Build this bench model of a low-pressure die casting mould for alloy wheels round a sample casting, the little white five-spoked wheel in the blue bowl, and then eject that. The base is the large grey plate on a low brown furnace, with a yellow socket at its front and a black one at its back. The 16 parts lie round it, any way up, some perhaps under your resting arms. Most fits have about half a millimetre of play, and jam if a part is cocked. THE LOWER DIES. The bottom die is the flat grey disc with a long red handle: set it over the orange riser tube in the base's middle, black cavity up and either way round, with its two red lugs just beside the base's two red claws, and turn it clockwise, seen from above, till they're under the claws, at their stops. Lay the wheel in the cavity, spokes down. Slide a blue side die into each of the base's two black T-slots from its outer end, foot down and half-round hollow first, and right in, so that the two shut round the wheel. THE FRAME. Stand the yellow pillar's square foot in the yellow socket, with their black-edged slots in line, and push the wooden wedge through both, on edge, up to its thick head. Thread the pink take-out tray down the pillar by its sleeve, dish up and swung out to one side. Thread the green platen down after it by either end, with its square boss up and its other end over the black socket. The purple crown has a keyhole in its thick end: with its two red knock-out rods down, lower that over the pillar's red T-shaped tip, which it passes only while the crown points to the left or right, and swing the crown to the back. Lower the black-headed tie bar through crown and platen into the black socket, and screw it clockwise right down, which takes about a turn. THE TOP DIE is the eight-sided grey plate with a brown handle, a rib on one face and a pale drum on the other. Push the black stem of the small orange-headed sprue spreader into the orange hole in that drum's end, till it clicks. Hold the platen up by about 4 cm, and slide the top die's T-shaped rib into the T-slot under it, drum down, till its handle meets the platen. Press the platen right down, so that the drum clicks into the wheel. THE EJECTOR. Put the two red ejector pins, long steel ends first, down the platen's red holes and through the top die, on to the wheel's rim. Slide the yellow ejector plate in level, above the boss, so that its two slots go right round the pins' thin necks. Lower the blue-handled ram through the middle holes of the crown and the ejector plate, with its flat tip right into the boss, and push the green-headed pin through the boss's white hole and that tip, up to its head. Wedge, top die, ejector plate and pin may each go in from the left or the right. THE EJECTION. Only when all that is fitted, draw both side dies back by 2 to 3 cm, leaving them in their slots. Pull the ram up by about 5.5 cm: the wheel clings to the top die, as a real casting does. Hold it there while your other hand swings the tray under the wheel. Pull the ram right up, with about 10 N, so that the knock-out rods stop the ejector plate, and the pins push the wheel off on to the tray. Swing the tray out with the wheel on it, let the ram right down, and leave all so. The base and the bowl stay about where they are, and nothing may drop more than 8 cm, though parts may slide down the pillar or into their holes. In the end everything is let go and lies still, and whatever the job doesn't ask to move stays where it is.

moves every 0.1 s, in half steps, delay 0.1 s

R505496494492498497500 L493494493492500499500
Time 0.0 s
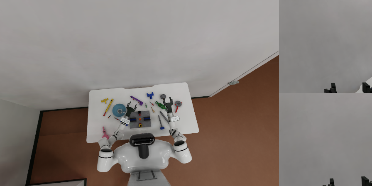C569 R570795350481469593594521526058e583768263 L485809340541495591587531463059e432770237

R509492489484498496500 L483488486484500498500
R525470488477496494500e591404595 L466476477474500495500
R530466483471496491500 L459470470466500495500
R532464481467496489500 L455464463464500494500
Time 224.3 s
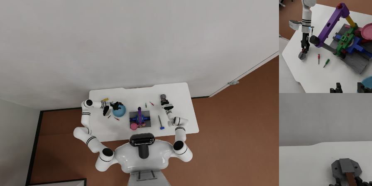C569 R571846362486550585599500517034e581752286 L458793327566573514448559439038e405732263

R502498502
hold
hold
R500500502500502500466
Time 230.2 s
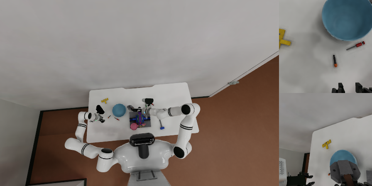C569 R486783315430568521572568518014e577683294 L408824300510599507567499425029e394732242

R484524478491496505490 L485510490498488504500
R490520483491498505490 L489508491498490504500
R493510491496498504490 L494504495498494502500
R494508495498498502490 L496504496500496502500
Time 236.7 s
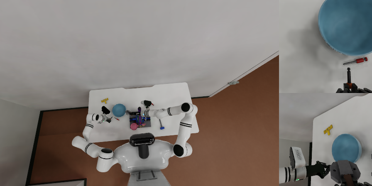C569 R482790308426566511567573513014e581696299 L424838300519598510577492437009e399742242

L527480474503496488492
L541470470504496482492
L548464462504496480492
L526478476503496490492
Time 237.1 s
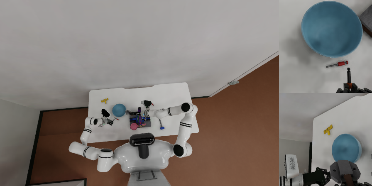C569 R482790308426566511567573513014e581696299 L433832294529595513577484438009e397742233

L543466476504496482492
L571446471507494471492
L585438476507494465492e508512442
L586436488507494465492e512520455
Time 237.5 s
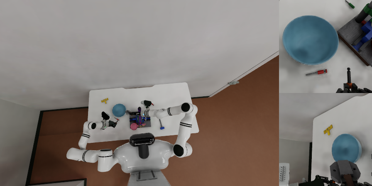C569 R482790308426566511567573513014e581696299 L446823289546587517575473439009e397742225

L588434509506494462492
L586436521506494462492
L575442533505494466492
L567446537505496470492
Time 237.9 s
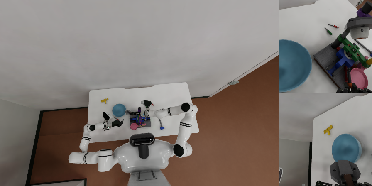C569 R482790308426566511567573513014e581696299 L462811292564573522569458441009e399746221

L545460537504498484492
L525474533
L508486519
L501494506
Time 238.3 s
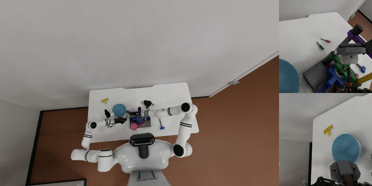C569 R482790308426566511567573513014e581696299 L470804299571566525565452441009e401748226

hold
hold
L500496502
L504494504498498500492
L503494506
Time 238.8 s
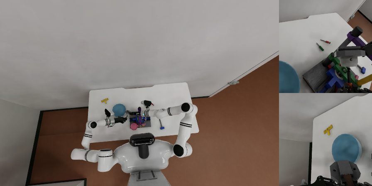C569 R482790308426566511567573513014e581696299 L471803299571566525565451442009e400748227

L503494508
L503494510
L503496510
L501498506
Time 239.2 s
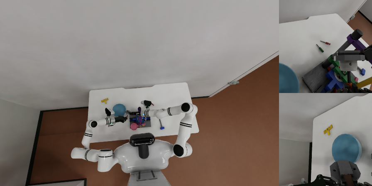C569 R482790308426566511567573513014e581696299 L472802301571566525565452442009e400748228

hold
hold
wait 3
L502498504
L503494510
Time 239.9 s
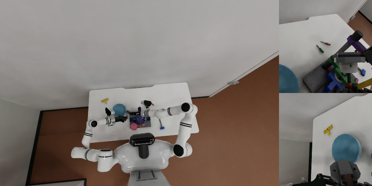C569 R482790308426566511567573513014e581696299 L472802301571566525565451442009e400748230

L505492513
L505492513498502502492
L505492513
L505492513
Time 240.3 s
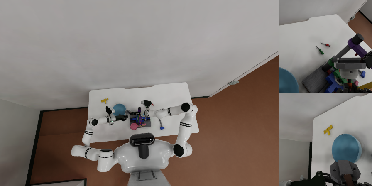C569 R482790308426566511567573513014e581696299 L473800304571567524565451442009e400747232

L502496504
L501496506
L503494510
L503496508
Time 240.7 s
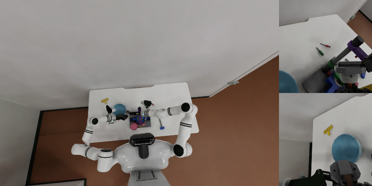C569 R482790308426566511567573513014e581696299 L473799305571567523565451442009e400747234

L500498504
hold
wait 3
L500498502500498500514
L500498502500498500512
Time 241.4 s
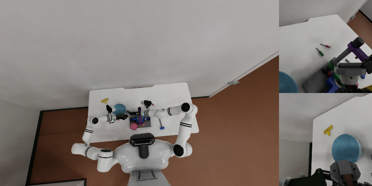C569 R482790308426566511567573513014e581696299 L474799306570567523566451443010e400747235

L500498502502500500509
hold
hold
hold
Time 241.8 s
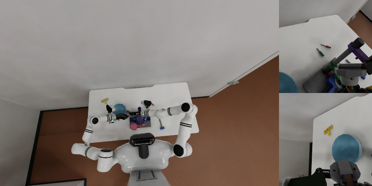C569 R482790308426566511567573513014e581696299 L474799306570567524566452442019e400746235

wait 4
L492494495
L485490490
L470478483
L460470478
R499498506 L460474478
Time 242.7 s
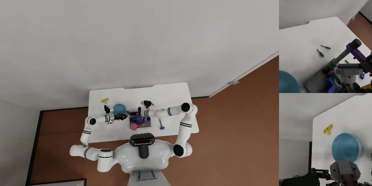C569 R482790307426566510567573513014e581696299 L468794304571566525566452442019e398744232

R499498506 L466480479
R499498506 L481492484
R500498504 L495500491
R498498504 L501504492
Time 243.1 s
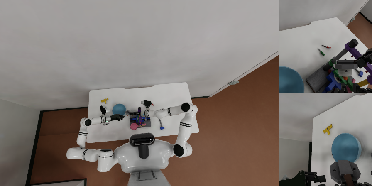C569 R482790308426566510567573513014e581697299 L464791302570566525566452442019e396741229

L501504492
L501504492
L501504494
L501502494
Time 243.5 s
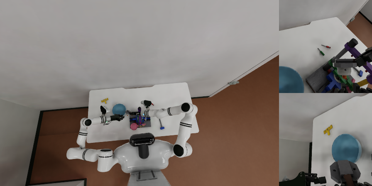C569 R482790308426566511567573513014e581696299 L464791302570567524566452442019e396741229

L500502496
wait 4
R516484502506494501490 L508508501504506500500
R530468501510490499490 L516516502508512499500
R548458505512488499490 L526522505512516497500
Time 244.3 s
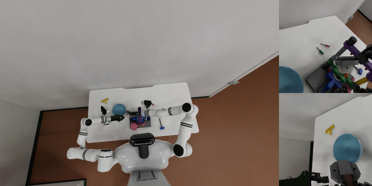C569 R484787308425566510566573518014e586695297 L466793301571566523563454438019e397743230

R554450505516484502490 L530524505514518497500
R558456508514486499490 L528522505512516497500
R560460506514486499490 L528524505512516497506
R562458504518484500490 L532526505516518498506
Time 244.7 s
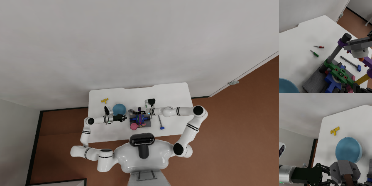C569 R492777308423564508562571533014e598694291 L470797302575563520555459427020e400747232

R562468504514486499490 L530524503514516497500
R562472502516484500490 L534528505516518498500
R568474503520480500490 L539534508520522496500
R550488503510490499490 L530522505512514497500
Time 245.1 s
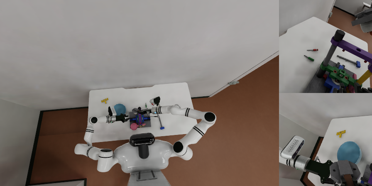C569 R504768308421561505553564555014e612697281 L478804302579559517540471413024e405752236

R546502503510490499490 L528522505512514497505
R550502499522478502490 L535530507520522496505
R554516499522478502490 L546538504523524494506
R549530495520478502490 L546538504523524494500
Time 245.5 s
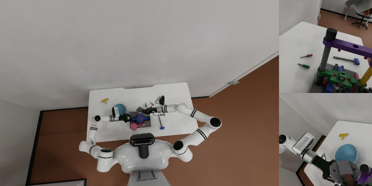C569 R513768309420560504544555571014e619702274 L484810303582555513526484405029e411757240

R545534492522478504490 L544538504521522494500
R545534494522478504490 L542536506521520494500e545524531
R543540492522478504490 L534526503515516493500
R537544492522478506490 L526516505511510495500
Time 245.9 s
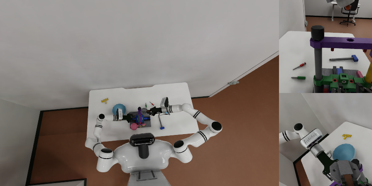C569 R522774309418557501529540587014e623713269 L492817303586551508511498401031e417761245

R529558489520478506490 L514506505504504498500
R523568490520480506490 L506500503
R513550491514486503490
R507550491510488503490
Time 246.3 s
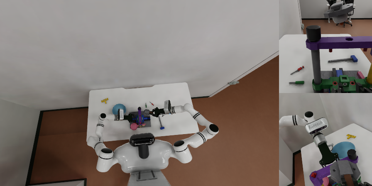C569 R527785309416555498515528595014e623725267 L493818304586550508509500400031e420762247

R505564492516486506490e485566492
R505574490514486505490e481570490
R501570488512486505490
R499568490512488505490
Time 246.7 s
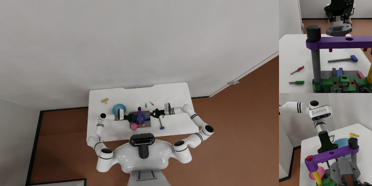C569 R529799309415553496505515599014e620736266 L493818304586550508509500400031e420762247

R499570488512488505490
R497564488510488503490
R495554489508492503490
R493540491508492505490
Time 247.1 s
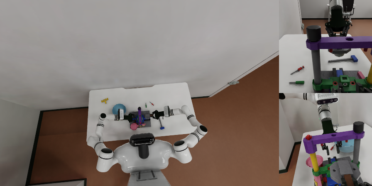C569 R529812308414551495497506600014e614745267 L493818304586550508509500400031e420762247

R495534491504494502490
R495526493504494502490
R497514494
R497512494
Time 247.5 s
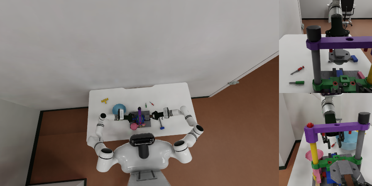C569 R529818307414550493494503600014e610749268 L493818304586550508509500400031e420762247

R498512496502496500490
R499514494504496500490
R499514494
R499514494502498502490
